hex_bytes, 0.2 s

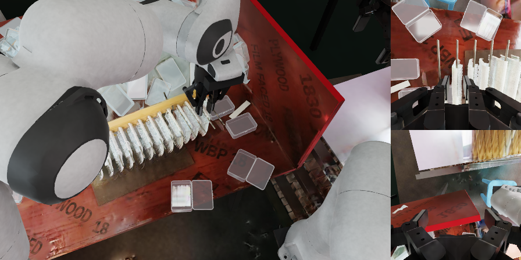R 347 470 484, 0 100 -1, 22 -1 -97, 85. L 25 722 505, -8 97 -21, -90 -16 -40, 23. Camera 900, 0 86 52, 100 0 0

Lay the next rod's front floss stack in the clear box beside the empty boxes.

8008008008008008000047F17F08048147F67F7B9A
